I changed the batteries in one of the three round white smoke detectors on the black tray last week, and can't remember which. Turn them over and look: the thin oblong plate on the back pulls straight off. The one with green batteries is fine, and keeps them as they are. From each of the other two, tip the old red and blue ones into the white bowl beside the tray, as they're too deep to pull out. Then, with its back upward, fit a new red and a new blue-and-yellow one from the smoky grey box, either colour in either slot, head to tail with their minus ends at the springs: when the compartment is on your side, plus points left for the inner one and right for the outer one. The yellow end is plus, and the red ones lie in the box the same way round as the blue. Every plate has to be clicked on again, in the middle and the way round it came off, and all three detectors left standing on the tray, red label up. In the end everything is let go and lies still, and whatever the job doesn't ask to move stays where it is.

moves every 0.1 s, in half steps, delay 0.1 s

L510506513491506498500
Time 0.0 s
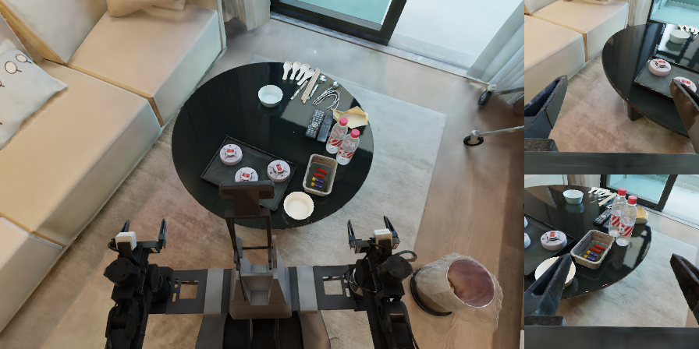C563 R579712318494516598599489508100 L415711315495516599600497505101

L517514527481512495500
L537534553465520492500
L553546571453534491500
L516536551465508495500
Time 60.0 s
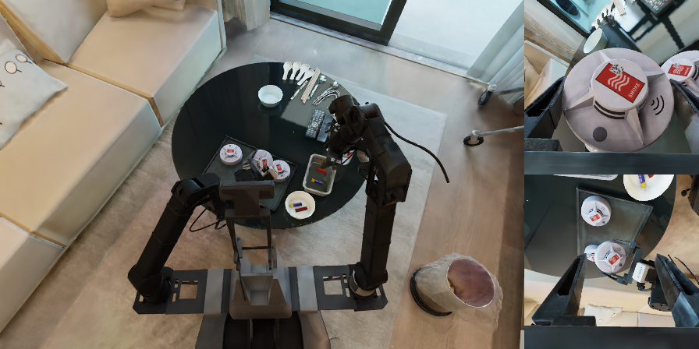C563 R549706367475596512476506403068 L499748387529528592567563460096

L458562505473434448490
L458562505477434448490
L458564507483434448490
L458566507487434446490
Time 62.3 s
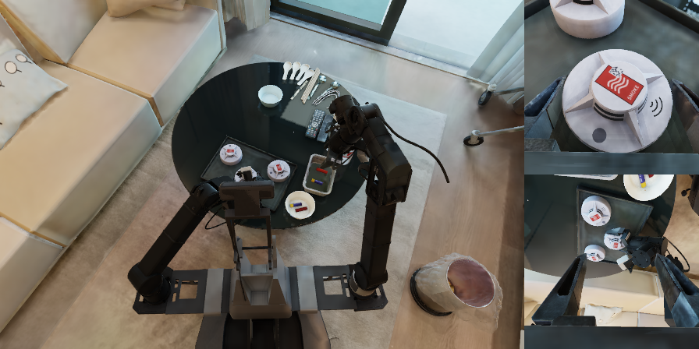C563 R549706367475596512476506403068 L483778389479546586597499524099

hold
L501498496
L502496491
L505484478
L509470469
L507452475497500500500
L498444490
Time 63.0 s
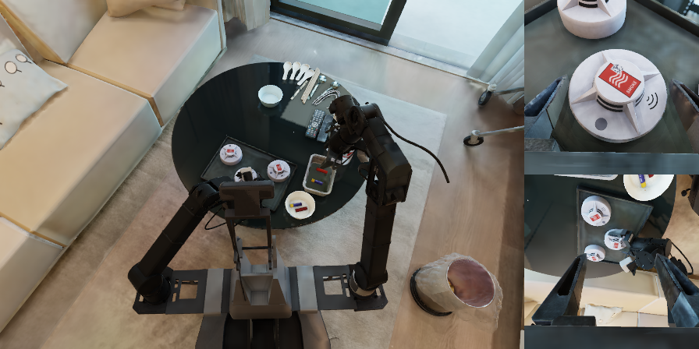C563 R549706367475596512476506403068 L483774385478547585597500525099

L470446537497500500500
L447456573494500501500
L424474601494496501500
L426478612497496498500
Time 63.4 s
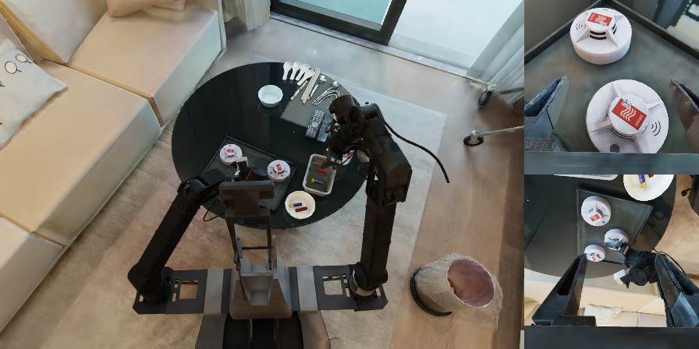C563 R549706367475596512476506403068 L475766396478550584597502524099

L446488587
L463492560498498499500
L489498527
L501504508
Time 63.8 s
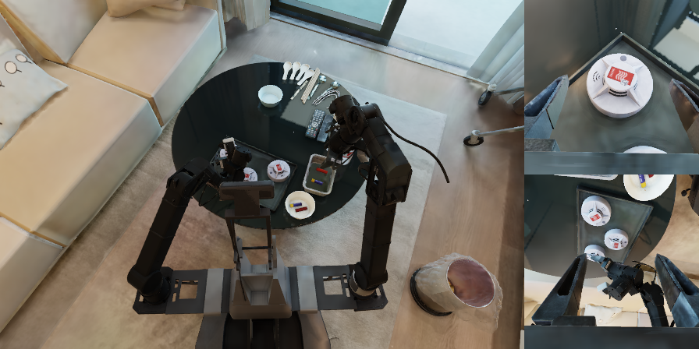C563 R549706367475596512476506403068 L466763410477551583596501526099

L504506498
L504506498
L504504498
L505504497
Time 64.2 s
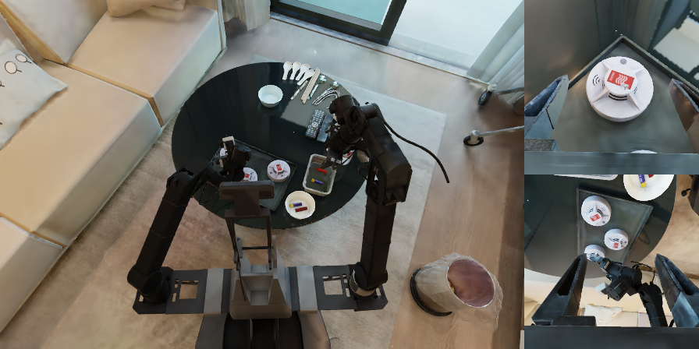C563 R549706367475596512476506403068 L466763410477551583597501526099

L504504498
hold
hold
hold
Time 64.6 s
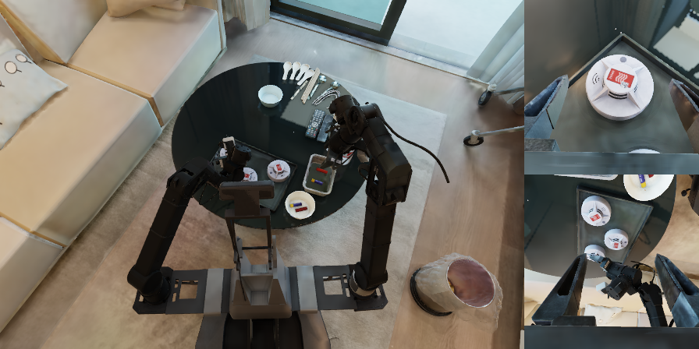C563 R549706367475596512476506403068 L466764410477551583597501526099

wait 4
L500506503500498500500
L502514504500494500500
L501532508500488500500
L501546511500486500500
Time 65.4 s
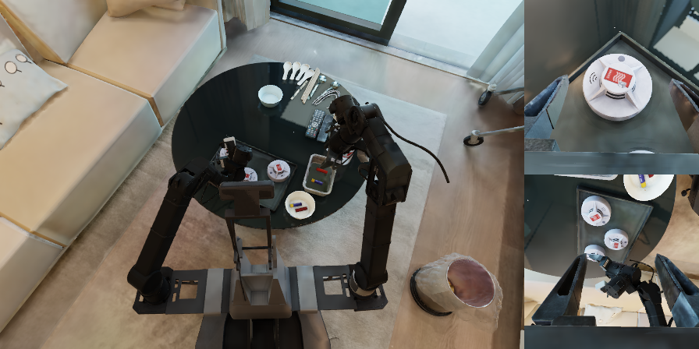C563 R549706367475596512476506403068 L467766411475551582596501529099

L499548514499492502500
L496544517499496502500
L491532521
L486524524
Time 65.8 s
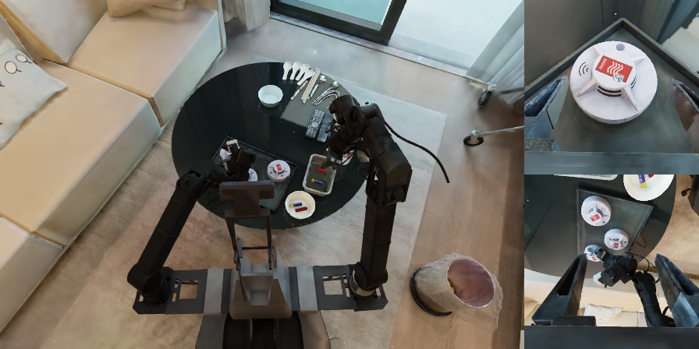C563 R549706367475596512476506403068 L468775413472552581595501532099

L483518525
L485520522
L487524513
L489522507
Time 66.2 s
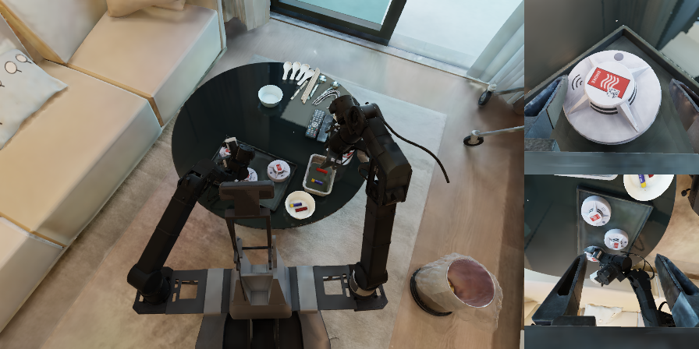C563 R549706367475596512476506403068 L466775418471550582594500533099

L493520502
L494518498
L494518495
L494518495
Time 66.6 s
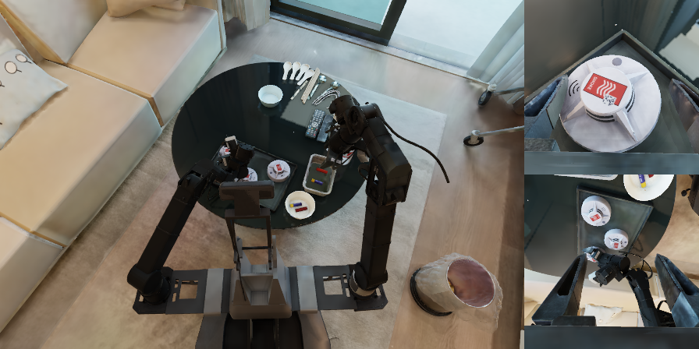C563 R549706367475596512476506403068 L466775419471550582594500533099

L494518495
L494518495
L494518495
L494516495
L496512489
L499506482
L502488468
L508472458
L514452457500496500500
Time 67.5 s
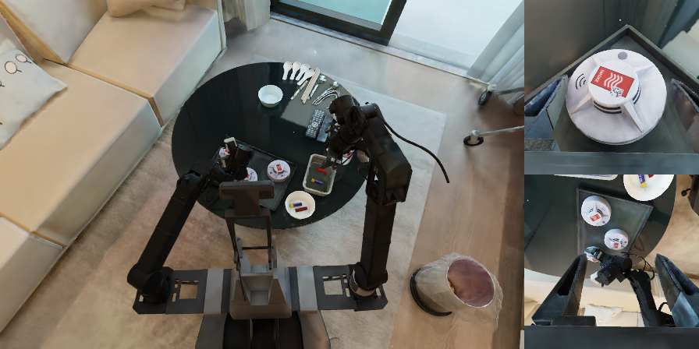C563 R549706367475596512476506403068 L466776414471553580594502533099

L513434464503492500500
L506440479504486498500
L500462487502484497500
L499480494504492498500
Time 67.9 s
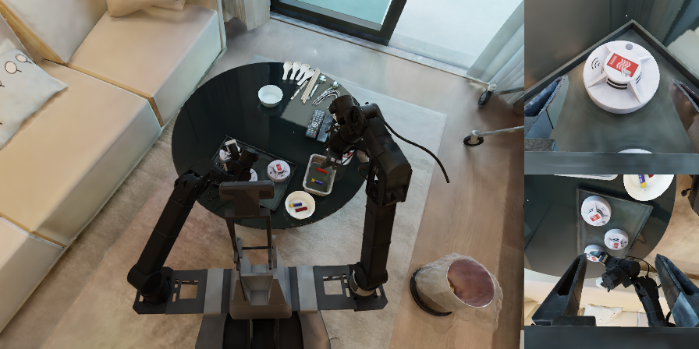C563 R549706367475596512476506403068 L467769408465554577591501540099

L502484501
L502484504
L500486503
L500486503
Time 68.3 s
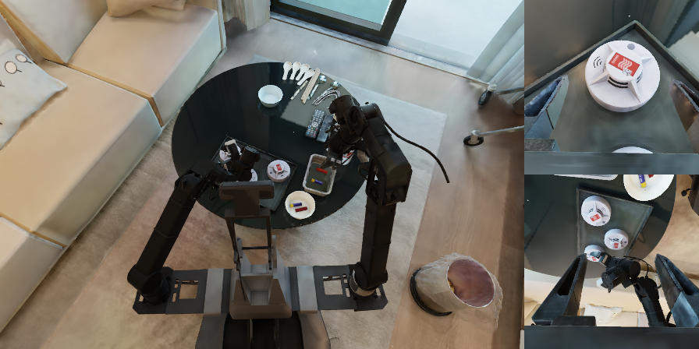C563 R549706367475596512475506403068 L467769408465554577591500541099

L500486503
L502490501
L502492501
L502494501
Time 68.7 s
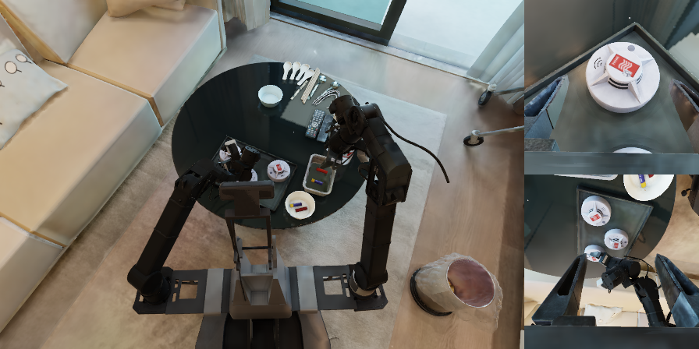C563 R549706367475596512475506403068 L467768408465553577591500541099

hold
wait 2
L501504506500504500500
L500508510500508500500
L497526516500510500500
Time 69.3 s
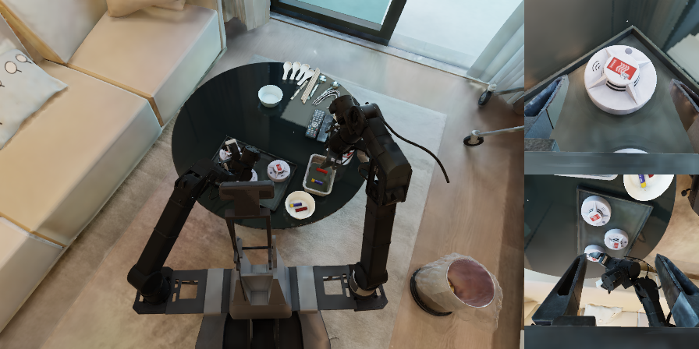C563 R549706367475596512475506403068 L468767409467552579592500539099

L491538521500510500500
L487548520
L486550517
L489540520
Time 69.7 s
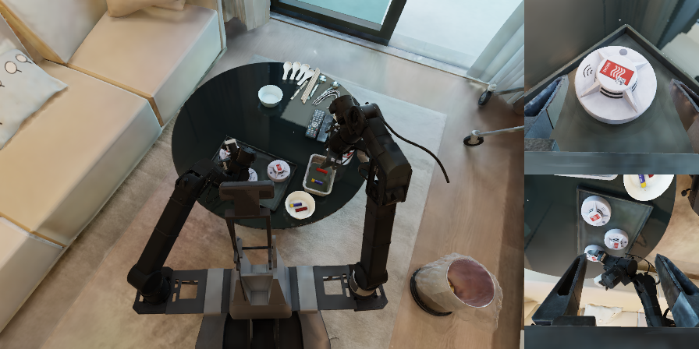C563 R549706367475596512475506403068 L466774412470552580594500534099

L491526524
L488518524
L490518522
L490518515
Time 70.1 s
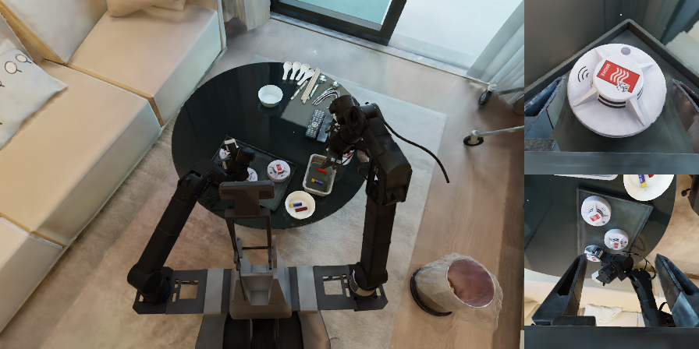C563 R549706367475596512475506403068 L465777416471551581594500534099

L493514512
L495510506
L496506505
L496506502
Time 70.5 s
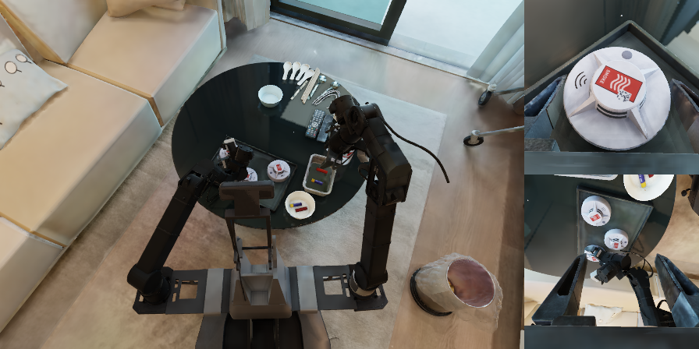C563 R549706367475596512475506403068 L465778418470551581594500535099

L496506502
L496506502
L496506502
L497506500
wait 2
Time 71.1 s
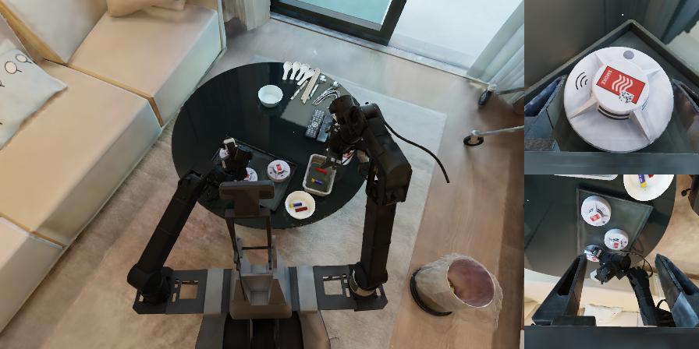C563 R549706367475596512475506403068 L464779418470552580594500535099

hold
hold
L500500500500502500460
L500500500500502500460
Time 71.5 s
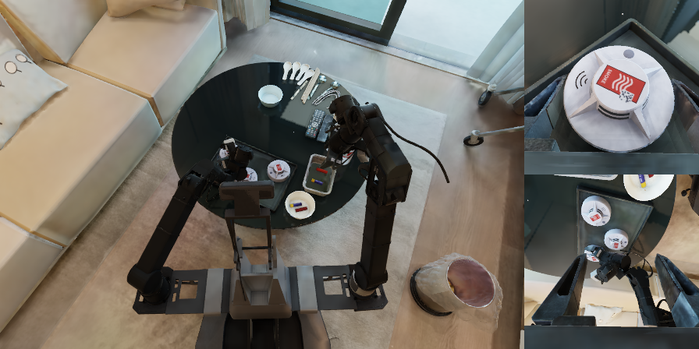C563 R549706367475596512475506403068 L465779418471552581594500534095

L499498502500500500460
L500498500500500500460
L500498500500500500460
L500494500
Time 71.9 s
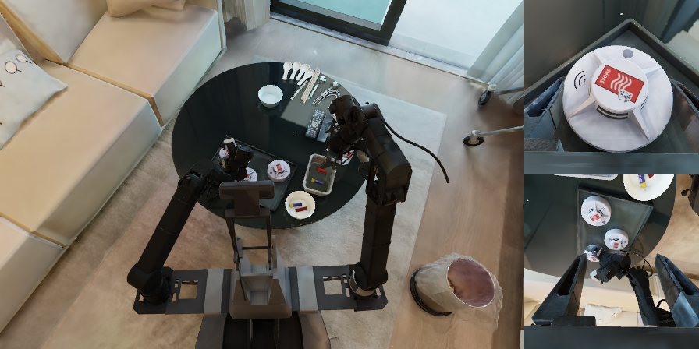C563 R549706367475596512475506403068 L465779418471552581594500534095

L500490500
L504476498502506504490
L510458498502512510490
L531436494507530523490
L552422490511548534490
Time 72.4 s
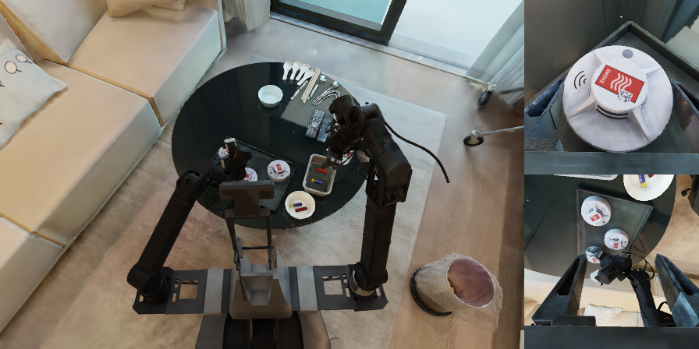C563 R549706367475596512475506403068 L465774417474549583597511524095

L569416478516560544490
L569418471518564551490
R500500500503488500500 L567424467523564552490
R497500500507478498500 L566424468527564550490
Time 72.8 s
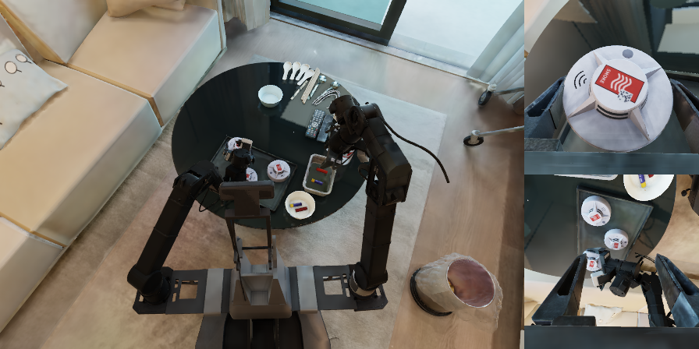C563 R549706367475596512479507403068 L479759413500533594587547483095

R493498499514456496500 L566430468531564548490
R487496500519434495500 L566434468532564546490
R483494502522424495500 L567438467536564544490
R483494502523418493500 L566440466542564544490
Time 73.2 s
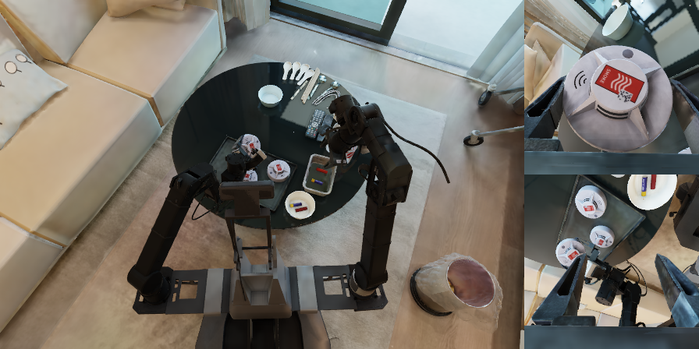C563 R548705367473595513521519404068 L493748407536519591549579464095

R482494501523416493500 L562442465548562539490
R482498501522418492500 L557446464551560536490
R482498501523418493500 L552448464556556532490
R482498501523418493500 L548448462559554529490
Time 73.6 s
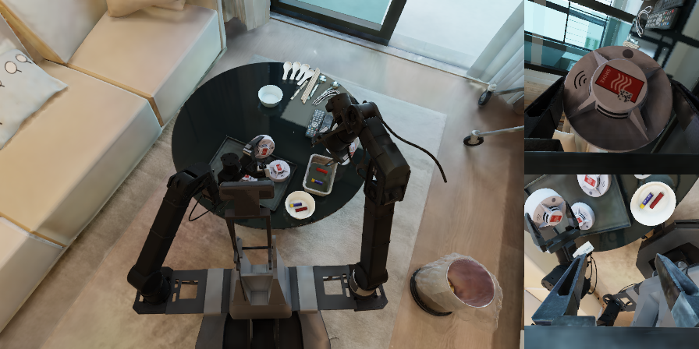C563 R546703367470595514574532440068 L506739398571506570508598483095

R483498499523418493500 L547446461565552524490
R480498499525418492500 L545444459569552519490
R480498499526418493500 L544444458574548513490
R481498498525418494500 L542450457575546509490
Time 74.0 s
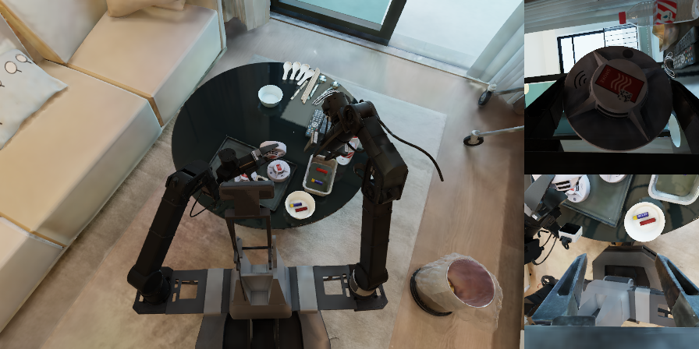C563 R542702367468594513595532501068 L515730388592494538493595532095

R483500499525418494500 L543452453577544503490
R482500501526418493500 L542454451578542498490
R483500499526418493500 L542456447580540493490
R481500498526418493500 L547456441580540487490
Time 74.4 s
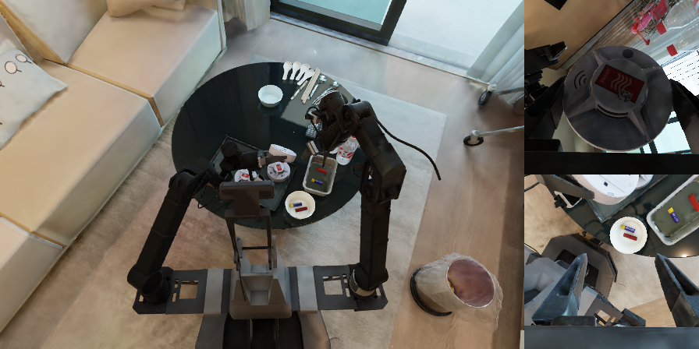C563 R540702367465593511576521562068 L523723378599484501509563577095

R481500498526420493500 L546458439578538483490
R481500498526418493500 L542462441575536480490
R483506499522428495500 L531472455554526484490
R482510501519440495500 L522478469536516488490
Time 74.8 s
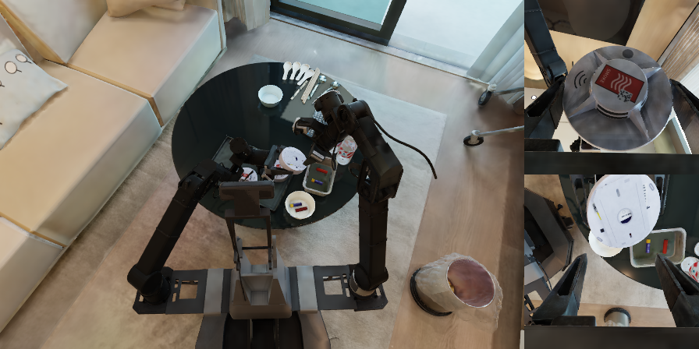C563 R537701367464593509529502596068 L530718368593481469535518592095

R484514500512462497500 L511486483518508494490
R487514500506480499500 L505492494505504497490
R496510499501492498500 L502496497
R496504499 L502496497
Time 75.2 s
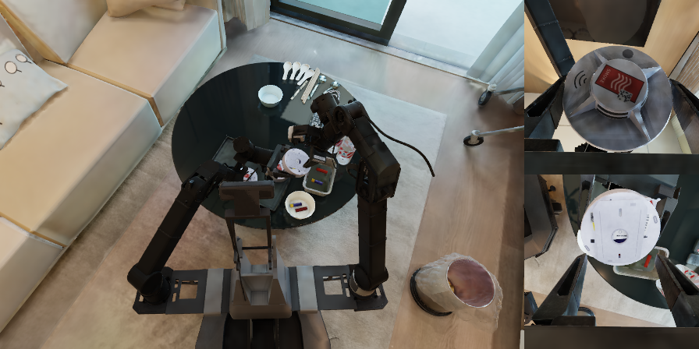C563 R535703367464593508511496599068 L531717366591481464538510592095

L502496497
L501492496
L501494496
L502494497
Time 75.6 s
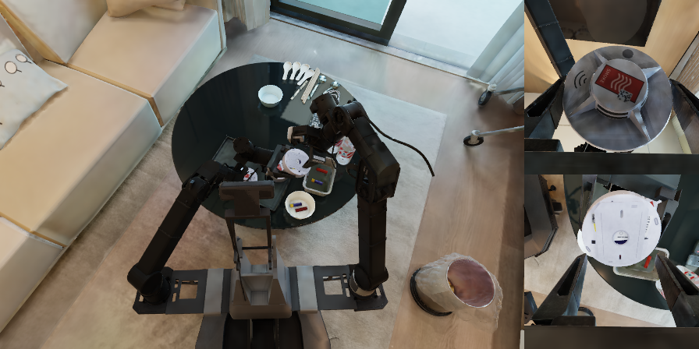C563 R534703367464593508511496599068 L531717366591481464538510592095

L501496498
L500496500
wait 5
R497506500498498499500
R494514501
R490526500497496500500
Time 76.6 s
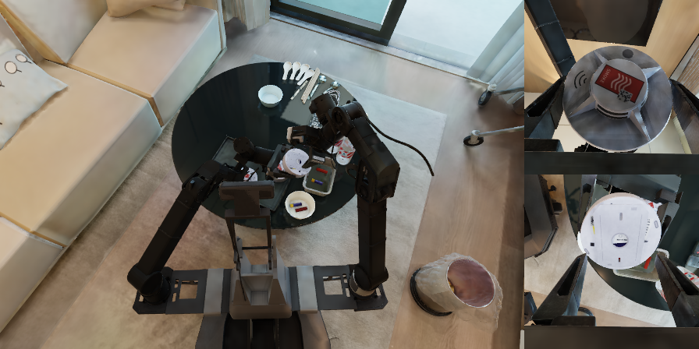C563 R533704367464593508510496599068 L531716366591481464539509592095

R488534498496496499500
R488532498
R488528498
R493522499
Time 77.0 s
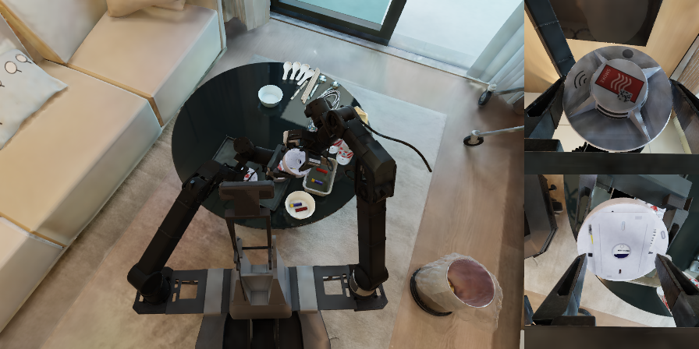C563 R531710367464593505508497600068 L531716366591481464539509592095

R497514498
R498504499
hold
hold
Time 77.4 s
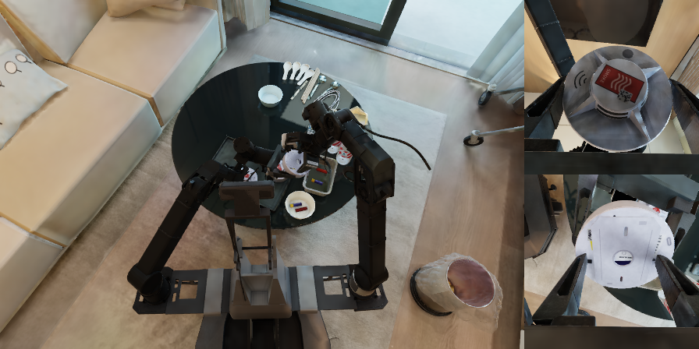C563 R531712367464593505507497600068 L531716366591481463539509592095

hold
R500500500498500499460
R500500500498498499460
R500502500498498499460
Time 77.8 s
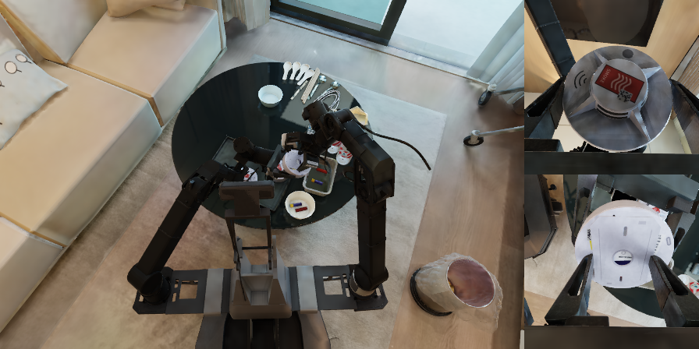C563 R531711367465593505507498600051 L531716366591481463539509592095

R500502500500500500460
R500502500500500500460
R500498500500500500460
hold
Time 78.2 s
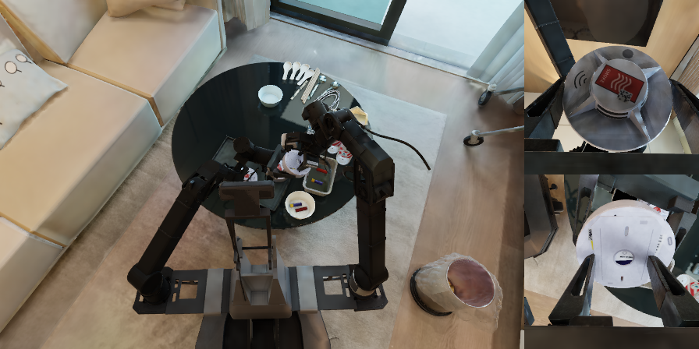C563 R531711367465593505507498600051 L531716366591481463539509592095

R502498501
R506490499
R508480499
R511470499
R511464499 L499504502
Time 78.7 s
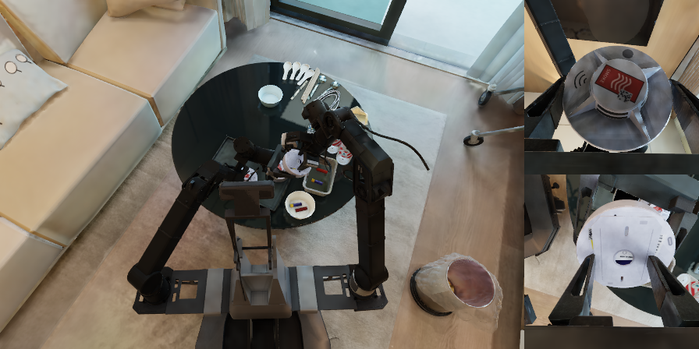C563 R531710366465594503507499600051 L532715365591480463539508592095

R513466500 L499508502
R513472503 L498512503
R510482503 L498514503
R504492501
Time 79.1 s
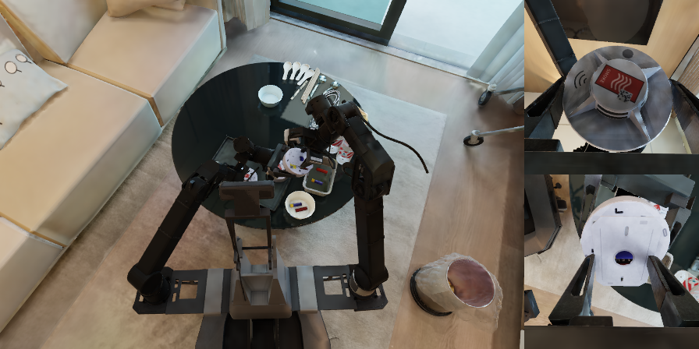C563 R533705367464593504507498600051 L531716366591481464538510592095

R503496500 L502494497
R503496500 L501492498
R503498500 L501492498
L501494498
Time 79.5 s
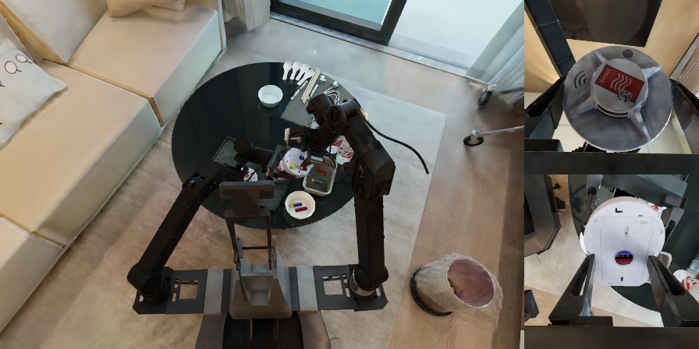C563 R533705366464593504507498600051 L531717366591481464538510592095

L501494498
hold
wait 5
R519504502498500499490 L498506496495500503490
R538510507497502498490 L498512490489500507490
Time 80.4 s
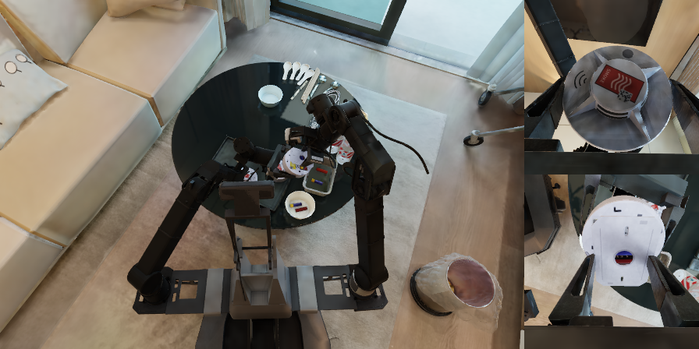C563 R534705367465593504506498600051 L531716365591481464539510592095

R573528515491508495490 L496528479478500515490
R600542516487510494490 L495544471467500522490
R612568518486512489490 L495556465460498527490
R606586518486512486490 L493562464459498529490
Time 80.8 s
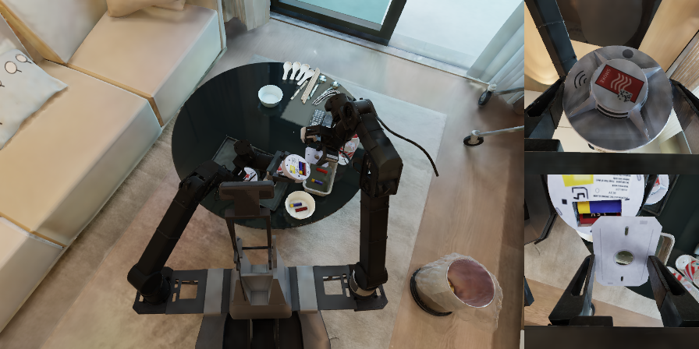C563 R551712371469595501511503599051 L530722361593486467536531588095

R596606515487512484490 L496568463459496532490
R588616514487512484490 L498570468459492532490
R586620508490510484490 L499570469462490531490
R585620506493510487490 L501570473464490532490
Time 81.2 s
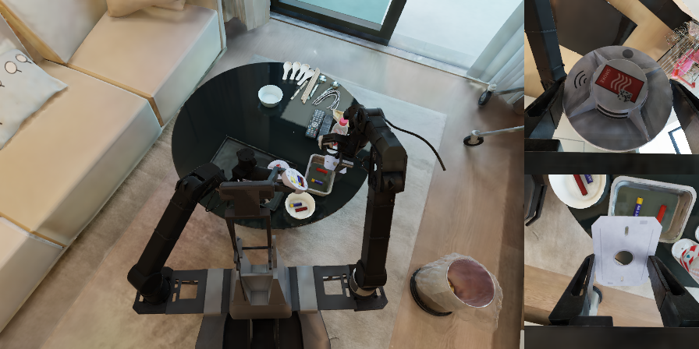C563 R569733375479598497518507598051 L530735355597498475522559578095

R582620504494510488490 L502564478467490532490
R579620507496510486490 L504556483468492531490
R562628512498510486490 L503538487477494522490
R549632516500510484490 L502524491484496513490
